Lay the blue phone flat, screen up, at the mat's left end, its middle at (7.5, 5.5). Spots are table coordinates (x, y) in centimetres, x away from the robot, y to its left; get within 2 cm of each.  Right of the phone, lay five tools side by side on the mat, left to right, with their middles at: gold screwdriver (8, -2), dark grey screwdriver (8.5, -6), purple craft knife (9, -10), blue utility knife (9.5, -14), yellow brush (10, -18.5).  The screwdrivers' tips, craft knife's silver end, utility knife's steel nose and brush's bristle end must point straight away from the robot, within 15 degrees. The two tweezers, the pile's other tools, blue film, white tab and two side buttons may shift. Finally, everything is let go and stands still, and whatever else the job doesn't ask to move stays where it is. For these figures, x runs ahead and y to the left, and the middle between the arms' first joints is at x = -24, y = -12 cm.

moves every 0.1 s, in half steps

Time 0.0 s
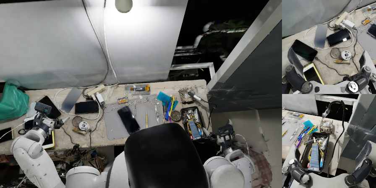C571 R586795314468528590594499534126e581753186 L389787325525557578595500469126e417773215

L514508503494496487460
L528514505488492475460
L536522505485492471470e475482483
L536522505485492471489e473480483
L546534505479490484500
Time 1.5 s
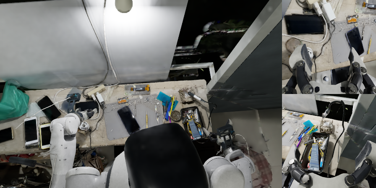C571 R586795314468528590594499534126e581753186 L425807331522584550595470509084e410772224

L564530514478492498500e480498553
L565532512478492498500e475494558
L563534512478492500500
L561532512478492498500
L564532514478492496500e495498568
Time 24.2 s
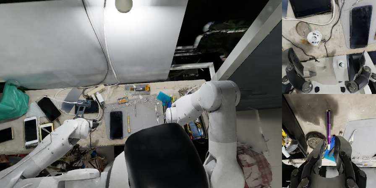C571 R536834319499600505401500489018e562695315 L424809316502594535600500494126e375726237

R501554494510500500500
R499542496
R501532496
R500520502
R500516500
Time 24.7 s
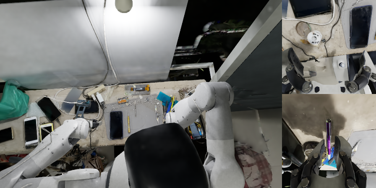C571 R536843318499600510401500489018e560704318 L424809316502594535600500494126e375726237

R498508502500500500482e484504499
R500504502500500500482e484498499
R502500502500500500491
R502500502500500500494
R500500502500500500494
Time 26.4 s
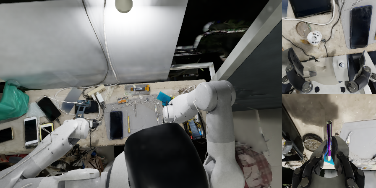C571 R533834318500600500401500489007e559696315 L424809316502594535600500494126e375726237

R426494506
R424496506
R434498506500502500494
R434502506
R428506505
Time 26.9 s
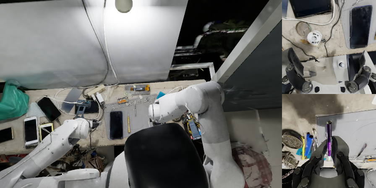C571 R514834320501600500400501491007e549699315 L424809316502594535600500494126e375726237

R432506503
R434512504
R438516506
R440518503e479538502
R463512501e493528503
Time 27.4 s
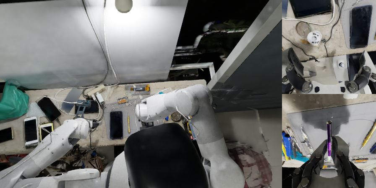C571 R500836321500600500400500490007e541706314 L424809316502594535600500494126e375726237

R472516499500502502494
R477520502
R478520500
R484516499
R490514500
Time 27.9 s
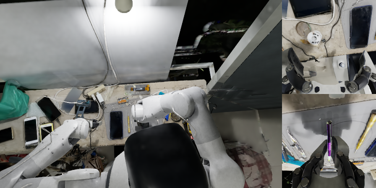C571 R494840321499600501400500491007e539711314 L424809316502594535600500494126e375726237

R494512501
R496512501
R498512502
R500514500
R500514500500502500494
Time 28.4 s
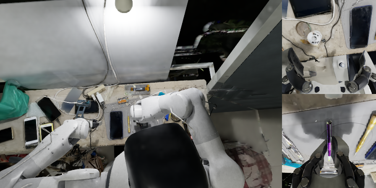C571 R493843322500600500400500491007e537714314 L424809316502594535600500494126e375726237

R500510500
R502504500500500500514
R502502500500500500510
R502502500500500498508
hold
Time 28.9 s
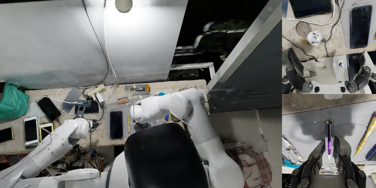C571 R493844322500600501400500492016e538714314 L424809316502594535600500494126e375726237

hold
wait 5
R502486500500506500500
R504470503500512500500
R520456514500516502500
R536450523500518502500
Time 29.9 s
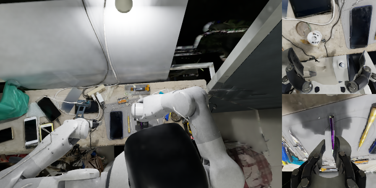C571 R496838323500600500400500501016e541711315 L424809316502594535600500494126e375726237

R555462533500518500500
R559474534500516500500
R561484532500514500500
R561490532500514500500
R565496535500516500500
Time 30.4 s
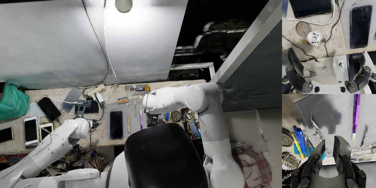C571 R510833331500600500401500515016e552704317 L424809316502594535600500494126e375726237

R563498534502514500500
R563498534502514500500e522484500
R563500532500514500500e518484499
R563500534500514498500
R540500526500510498500
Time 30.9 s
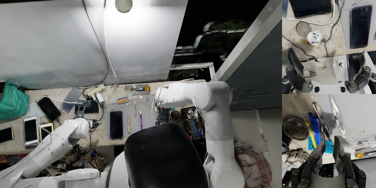C571 R524834338500600500403500526016e558702317 L424809316502594535600500494126e375726237

R528498522
R527498517502504500500
R531500520
R524500515
R520500512500502500500e496494497
